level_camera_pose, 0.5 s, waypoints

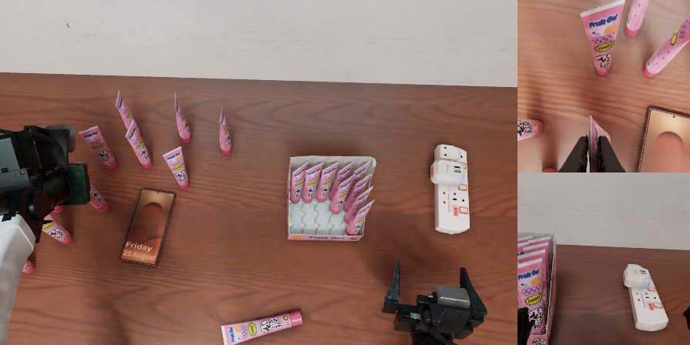R 270 682 157, 16 6 99, 98 -15 -15, 96. L -341 705 342, -3 79 61, 100 0 5, 5. Camera 878, 0 90 44, 100 0 0
R567671289516506599598485485096 L415676335497579561600500505005

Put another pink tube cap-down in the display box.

L417668335495576565600501506000
